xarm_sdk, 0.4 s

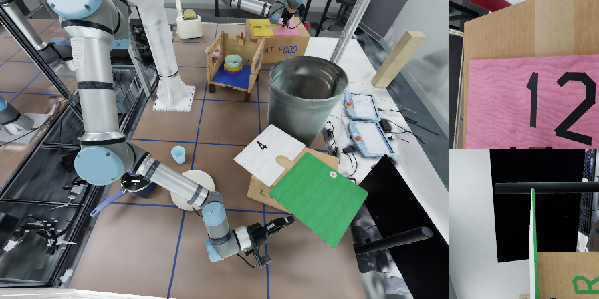R 647 -906 222, 91 41 1, 1 0 -100, 24. L 798 668 246, -9 58 -81, 11 -80 -59, 30. Camera 413 -1126 991, -3 57 -82, 100 5 0
right.set_servo_cartesian([646.5, -906.1, 222.4, -89.6, 0.0, -65.6])
right.set_gripper_position(236)
left.set_servo_cartesian([798.4, 667.6, 245.9, -144.0, 0.2, 8.2])
left.set_gripper_position(288)

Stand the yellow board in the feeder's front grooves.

right.set_servo_cartesian([646.7, -906.0, 222.4, -89.7, 0.0, -65.6])
right.set_gripper_position(230)
left.set_servo_cartesian([833.4, 672.5, 244.8, -144.0, 0.1, 8.2])
left.set_gripper_position(289)
